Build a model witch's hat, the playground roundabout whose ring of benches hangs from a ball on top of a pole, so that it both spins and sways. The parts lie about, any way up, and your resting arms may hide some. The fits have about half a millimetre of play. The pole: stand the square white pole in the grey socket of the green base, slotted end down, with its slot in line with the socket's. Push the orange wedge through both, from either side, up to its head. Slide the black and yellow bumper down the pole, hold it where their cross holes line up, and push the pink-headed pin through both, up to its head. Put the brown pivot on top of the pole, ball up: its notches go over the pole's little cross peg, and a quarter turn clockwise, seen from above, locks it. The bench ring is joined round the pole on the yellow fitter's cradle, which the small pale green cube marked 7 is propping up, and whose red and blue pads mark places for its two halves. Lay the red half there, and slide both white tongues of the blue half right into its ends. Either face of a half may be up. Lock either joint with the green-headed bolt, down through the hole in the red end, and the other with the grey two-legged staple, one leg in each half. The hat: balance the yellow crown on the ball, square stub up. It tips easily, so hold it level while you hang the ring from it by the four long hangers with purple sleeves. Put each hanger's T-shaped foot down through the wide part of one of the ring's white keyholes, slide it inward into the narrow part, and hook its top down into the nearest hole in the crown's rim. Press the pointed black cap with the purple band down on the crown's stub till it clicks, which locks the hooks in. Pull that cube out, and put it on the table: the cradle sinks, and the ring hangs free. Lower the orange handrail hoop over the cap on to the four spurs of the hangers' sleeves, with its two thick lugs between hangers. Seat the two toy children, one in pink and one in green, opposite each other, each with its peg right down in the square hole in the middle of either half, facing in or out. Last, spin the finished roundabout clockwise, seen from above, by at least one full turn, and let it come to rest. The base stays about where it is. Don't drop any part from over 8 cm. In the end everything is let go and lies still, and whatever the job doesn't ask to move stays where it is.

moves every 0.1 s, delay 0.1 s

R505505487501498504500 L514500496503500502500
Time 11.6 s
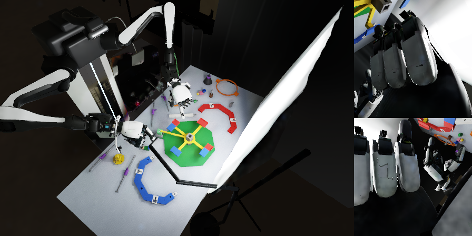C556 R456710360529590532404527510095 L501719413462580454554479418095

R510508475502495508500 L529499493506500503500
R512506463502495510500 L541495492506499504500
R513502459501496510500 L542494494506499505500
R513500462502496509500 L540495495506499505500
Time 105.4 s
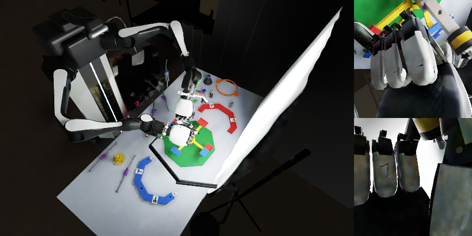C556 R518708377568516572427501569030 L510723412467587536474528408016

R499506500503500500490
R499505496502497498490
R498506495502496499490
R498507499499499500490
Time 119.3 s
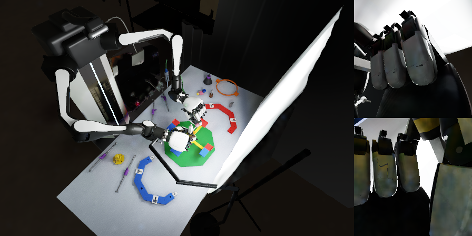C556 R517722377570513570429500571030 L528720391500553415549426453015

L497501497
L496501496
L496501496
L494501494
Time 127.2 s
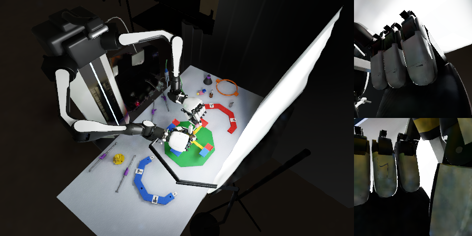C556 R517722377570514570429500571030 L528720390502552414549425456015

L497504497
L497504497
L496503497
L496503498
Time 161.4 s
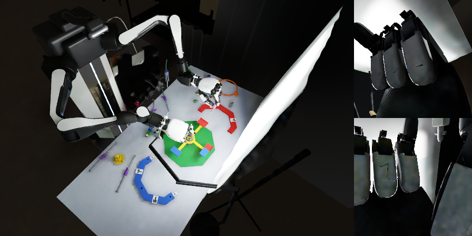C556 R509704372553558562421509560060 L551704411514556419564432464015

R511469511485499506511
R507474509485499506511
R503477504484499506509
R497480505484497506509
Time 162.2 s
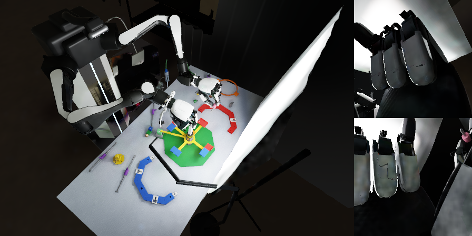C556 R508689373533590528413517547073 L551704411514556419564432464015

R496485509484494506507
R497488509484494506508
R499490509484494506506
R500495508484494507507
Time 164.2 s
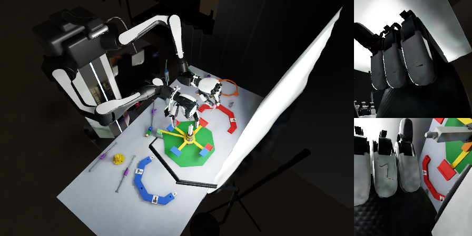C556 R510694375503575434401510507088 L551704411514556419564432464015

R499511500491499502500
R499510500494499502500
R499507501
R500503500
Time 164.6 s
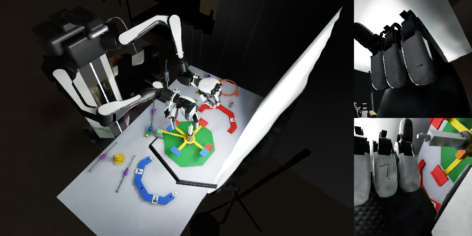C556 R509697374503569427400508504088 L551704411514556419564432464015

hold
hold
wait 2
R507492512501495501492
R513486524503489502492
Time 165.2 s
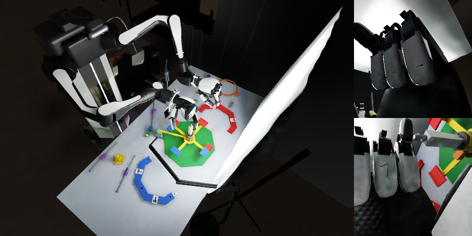C556 R510698374502568427400507504088 L551704411514556419564432464015

R511486520503491500500
R510503516503494501486
R510521513504495504487
R509534508503497505476
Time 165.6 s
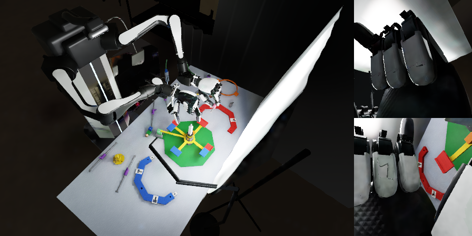C556 R514695381509571430400506493078 L551704411514556419564432464015

R506539504500500504482
R505541497496502502482
R504540494494503501490
R502532495496503501494
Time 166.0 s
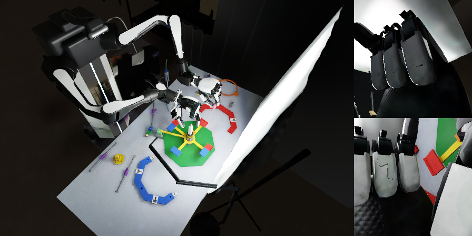C556 R517708381507570429400503493054 L551704411514556419564432464015

R500528496496502502500
R501523496496500502500
R501521495496500501500
R500517495497501501500
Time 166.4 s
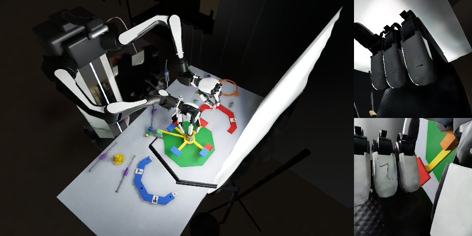C556 R518717379505566425400501495051 L551704411514556419564432464015

R499516497
R500513500
R500510501
R500510501
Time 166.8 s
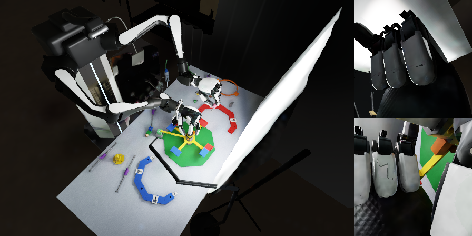C556 R518722378503564424400501496051 L551704411514556419564432464015

R499510501
R499510501
R499508501
R500505501
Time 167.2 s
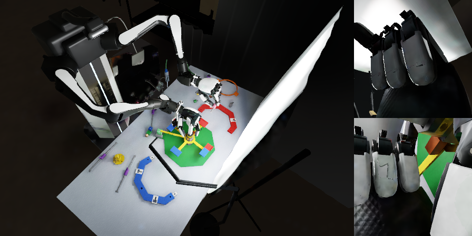C556 R518725378503564424400501496051 L551704411514556419564432464015

R500502500
R500501500500499500460
R500501500500499500460
R499501500500500500465
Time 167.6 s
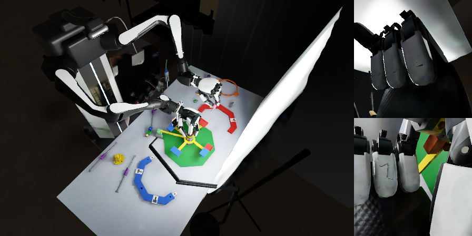C556 R518726378504564423400500496035 L551704411514556419564432464015

R500501500500500500473
R500501500500500500473
R500501500500500500473
hold
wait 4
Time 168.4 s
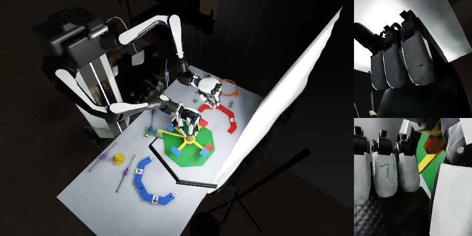C556 R518726378504564423400501495031 L551704411514556419564432464015

hold
R500497500
R500494499
R500491498
R500491498
R501489498
R501488498
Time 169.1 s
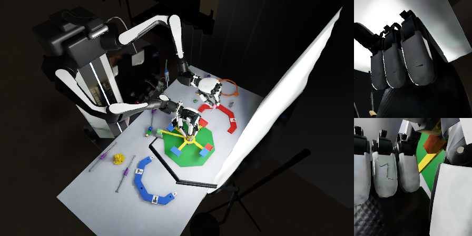C556 R518725378504565424400500495031 L551704411514556419564432464015

R501488498
R501488498
R500488499
R500489499
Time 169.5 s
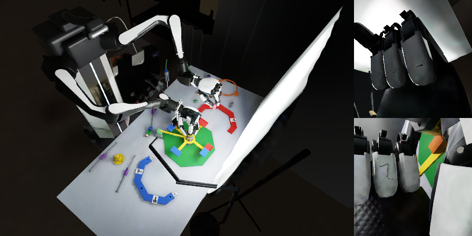C556 R518722378504565424400500494031 L551704411514556419564432464015

R501488498
R500488498
R500488498
R500488498
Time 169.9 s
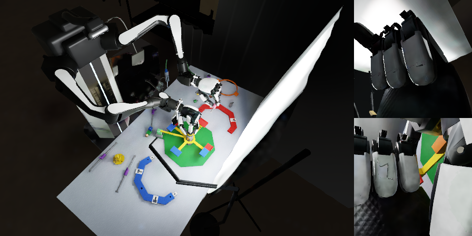C556 R517720378504565424400500495031 L551704411514556419564432464015

R500487498
R500500500500500500490
hold
hold
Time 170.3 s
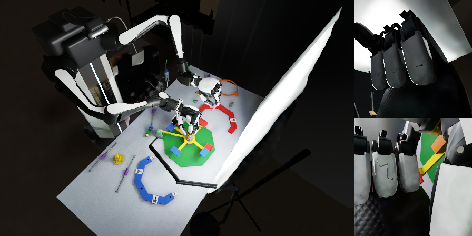C556 R517720378504566425400499494031 L551704411514556419564432464015

R500497500
R500497500
R500495499
R500493499
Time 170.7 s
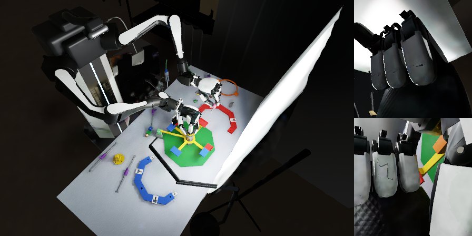C556 R517720378504566425400499494031 L551704411514556419564432464015

R500492499
R501490499
R500488499
R500486499
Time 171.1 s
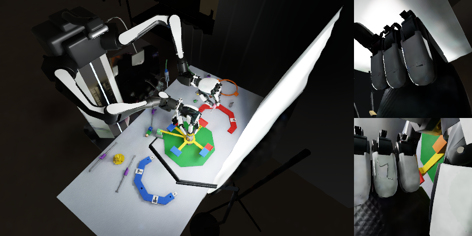C556 R517719378504567426400498494031 L551704411514556419564432464015

R500500500500500500490
R500500500
hold
hold
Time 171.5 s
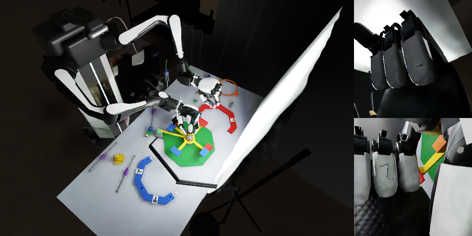C556 R517719378504567426400498493031 L551704411514556419564432464015

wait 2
R500498500498501498490
R501497500496502496490
R501496500497501497490
R501495499
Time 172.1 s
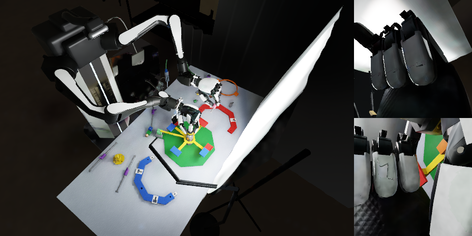C556 R517718378504565424400501495031 L551704411514556419564432464015

R501493498
R501491498
R501489499500500498490
R501491499
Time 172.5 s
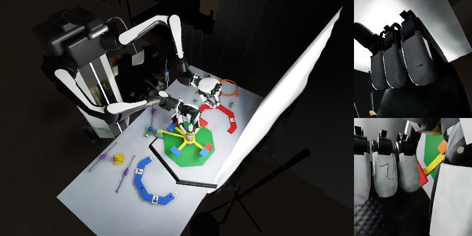C556 R517717378504564424400501495031 L551704411514556419564432464015

R501490498
R501489498501500499490
R501489499
R501489498
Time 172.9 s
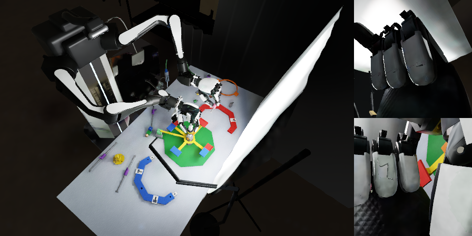C556 R517714378505565424400502495031 L551704411514556419564432464015

R501491498500500501490
R501492498
R501492498
R500492498499500500490
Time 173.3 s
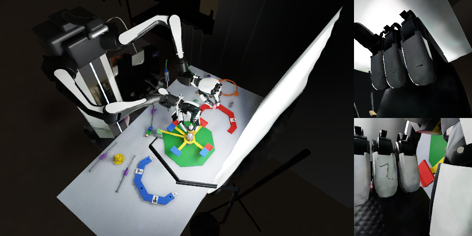C556 R518711378504565424400500495031 L551704411514556419564432464015

R500493498
R500493499
R501492498499501498490
R501492498
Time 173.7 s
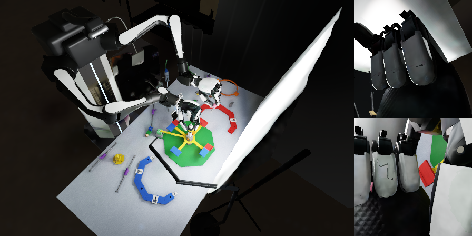C556 R518709378504564423400500495031 L551704411514556419564432464015

R501492499500500498490
R501489499501500498490
R501490499
R501489498
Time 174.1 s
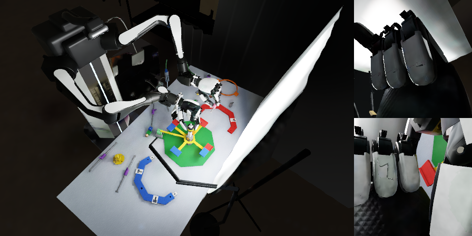C556 R517708378504565424400501495031 L551704411514556419564432464015

R501489498
R501489498501500499490
R501489498
R501490498501500501490
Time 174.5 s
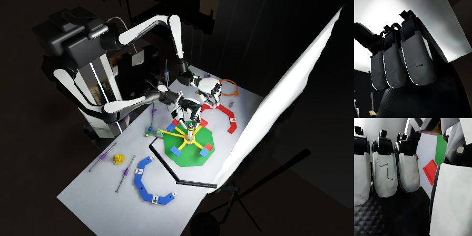C556 R518705378505565424400502495031 L551704411514556419564432464015

R500493498
R501492498500500500490
R500493498499500500490
R500494498
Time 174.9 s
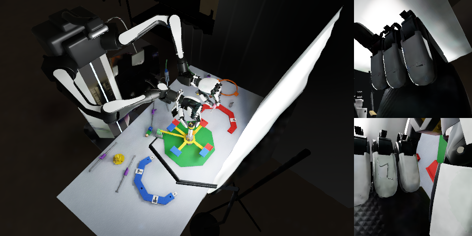C556 R518701378505564424400501495031 L551704411514556419564432464015

R500494498499500499490
R500492498
R500494498500501499490
R500493498
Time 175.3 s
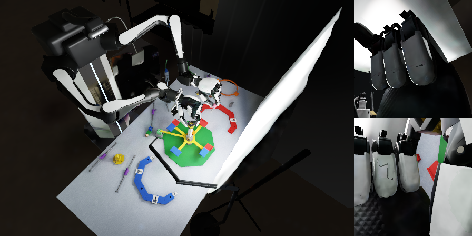C556 R518699378505564423400501495031 L551704411514556419564432464015

R500492498501500499490
R501494499
R500495499502500500490
R499496499
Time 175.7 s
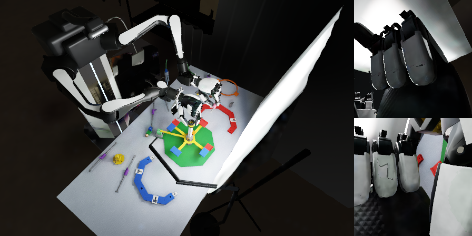C556 R518697378505564423400502495031 L551704411514556419564432464015

R500493499
R500492498
R500493498
R500493498
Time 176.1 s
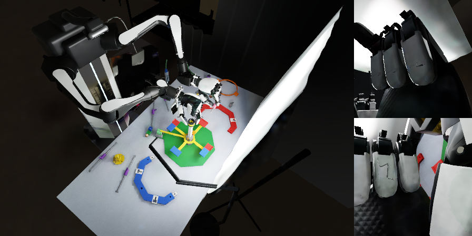C556 R517695378505565424400501495031 L551704411514556419564432464015

R500493498
R500494498
R500493498
R500493498
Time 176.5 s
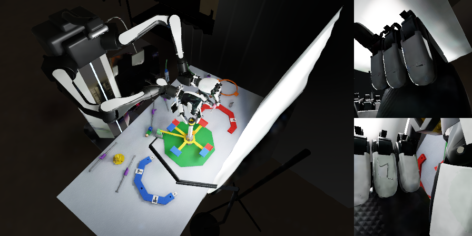C556 R518692378505564424400501495031 L551704411514556419564432464015

R500493498
R500495498
R500496498
R500498498
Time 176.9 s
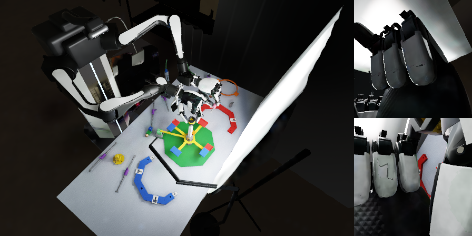C556 R518690378505564424400502495031 L551704411514556419564432464015

R500499498
hold
hold
hold
hold
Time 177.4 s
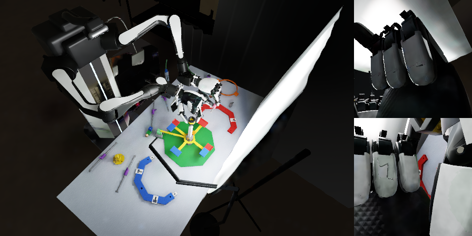C556 R517690378505564424400502495031 L551704411514556419564432464015

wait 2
R512491497500495498490
R523482494500491496490 L500499501
R520482493500492496490
R521478490500492495490
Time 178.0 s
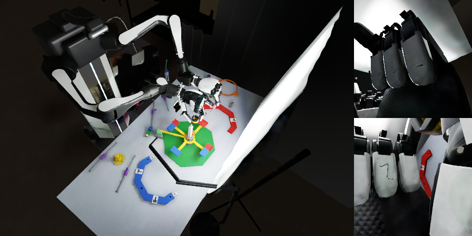C556 R522687378513565425401504487031 L551704411514556419564432464015

R524477490500490495490
R526476489500489495490
R527474488501487494490
R528474488501485494490
